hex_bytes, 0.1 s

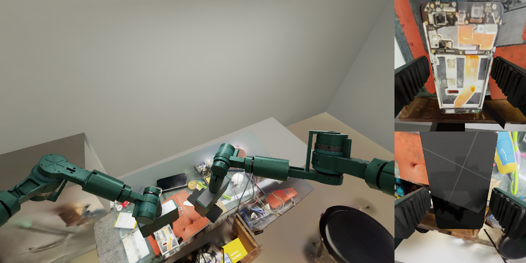R 47 765 366, -7 99 8, 66 -2 75, 69. L -150 851 302, 0 100 -2, 86 2 51, 74. Base. Camera 892, 0 68 74, 100 0 0

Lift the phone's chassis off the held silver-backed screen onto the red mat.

80080080080080080045D800800800800800800000800800800
